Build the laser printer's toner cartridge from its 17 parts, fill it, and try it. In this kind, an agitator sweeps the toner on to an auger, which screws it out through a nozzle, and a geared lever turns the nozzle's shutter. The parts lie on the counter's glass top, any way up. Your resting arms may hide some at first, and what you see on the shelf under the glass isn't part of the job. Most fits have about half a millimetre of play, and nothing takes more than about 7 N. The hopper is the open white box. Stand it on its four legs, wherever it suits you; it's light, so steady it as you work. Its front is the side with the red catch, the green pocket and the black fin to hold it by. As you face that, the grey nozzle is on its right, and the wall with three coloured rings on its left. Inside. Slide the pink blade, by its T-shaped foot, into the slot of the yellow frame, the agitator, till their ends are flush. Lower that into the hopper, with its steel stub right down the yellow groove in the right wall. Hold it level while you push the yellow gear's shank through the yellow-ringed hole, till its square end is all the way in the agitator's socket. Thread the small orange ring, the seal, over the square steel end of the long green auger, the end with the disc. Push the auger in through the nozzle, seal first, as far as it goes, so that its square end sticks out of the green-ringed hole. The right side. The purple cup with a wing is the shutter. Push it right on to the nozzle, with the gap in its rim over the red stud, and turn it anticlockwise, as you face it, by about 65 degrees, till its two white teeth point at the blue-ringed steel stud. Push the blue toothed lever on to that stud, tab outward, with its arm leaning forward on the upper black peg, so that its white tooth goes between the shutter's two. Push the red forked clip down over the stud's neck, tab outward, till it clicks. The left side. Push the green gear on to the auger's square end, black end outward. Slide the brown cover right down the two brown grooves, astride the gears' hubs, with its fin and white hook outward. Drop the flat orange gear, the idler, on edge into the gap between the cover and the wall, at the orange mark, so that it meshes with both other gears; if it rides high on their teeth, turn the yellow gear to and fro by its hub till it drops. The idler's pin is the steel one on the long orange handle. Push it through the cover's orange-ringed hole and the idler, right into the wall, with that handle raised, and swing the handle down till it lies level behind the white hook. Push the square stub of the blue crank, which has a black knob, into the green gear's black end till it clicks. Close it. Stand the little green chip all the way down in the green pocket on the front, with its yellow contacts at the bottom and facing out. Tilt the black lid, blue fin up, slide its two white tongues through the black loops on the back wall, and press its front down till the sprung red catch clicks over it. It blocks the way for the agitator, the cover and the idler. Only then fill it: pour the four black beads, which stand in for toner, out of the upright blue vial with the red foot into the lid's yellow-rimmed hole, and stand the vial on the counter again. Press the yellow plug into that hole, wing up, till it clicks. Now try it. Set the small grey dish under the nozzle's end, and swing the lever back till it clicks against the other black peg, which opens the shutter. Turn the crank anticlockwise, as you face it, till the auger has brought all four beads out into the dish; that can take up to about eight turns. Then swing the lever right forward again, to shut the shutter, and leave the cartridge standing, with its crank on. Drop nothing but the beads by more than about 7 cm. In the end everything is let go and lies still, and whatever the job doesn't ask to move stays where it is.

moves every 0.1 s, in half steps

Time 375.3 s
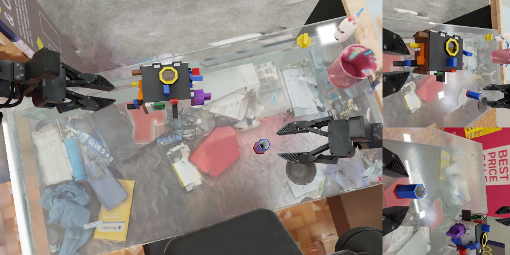C578 R551725290413549498499501600047e642665218 L454706314573568507510500400026e391654225

hold
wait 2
R486508499500500500495
R474516499500500500495
R476512497
R480508498
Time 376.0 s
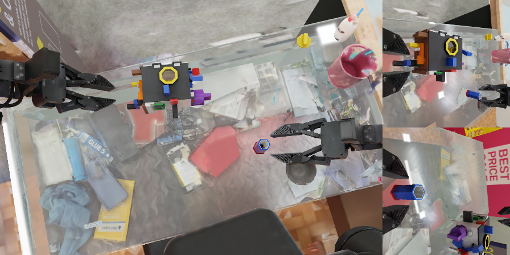C578 R548728290413549499499501600043e642665220 L454706314573567507510500400026e391653225

R480508500
R482506501
R488502500
R489502502
R487504502
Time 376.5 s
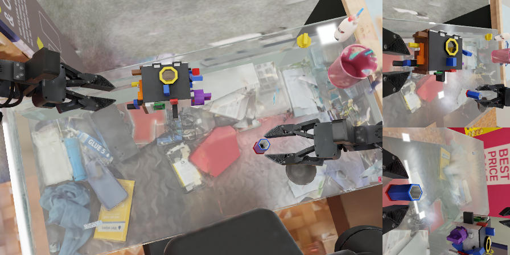C578 R544729290413549498499501600043e642666223 L454706314573567507510500400026e391653225

R485504501
R485504501
R489502502
R496500501
hold
